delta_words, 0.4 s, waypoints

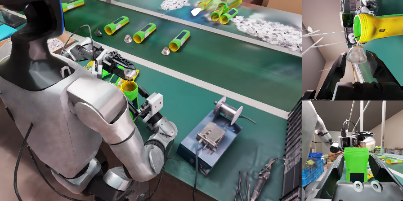R -66 484 479, -66 -43 61, 68 1 74, 51. L -61 456 530, 86 24 -45, -18 97 16, 43. Camera 629, 0 74 67, 100 0 0

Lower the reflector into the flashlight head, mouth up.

R right 0 close 40 L right 5 up 16 near 10 tipaway 27 cw 6 tipright 7 close 7
